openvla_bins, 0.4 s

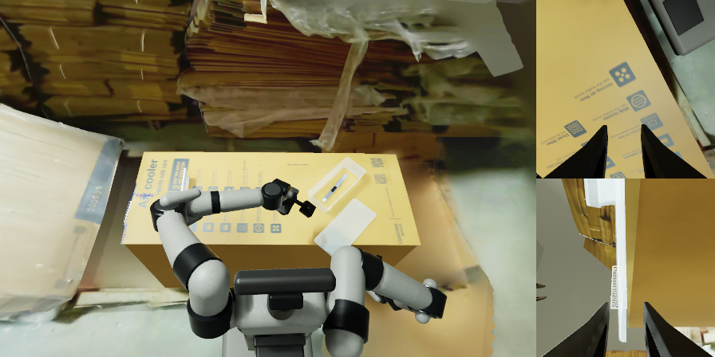R 313 316 1267, -61 -67 42, -4 55 83, 26. L 57 112 1128, 4 53 85, -50 75 -44, 26. Camera 1221, 2 -55 -83

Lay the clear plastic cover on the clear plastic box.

124 125 131 127 128 128 75 128 128 128 128 128 128 75
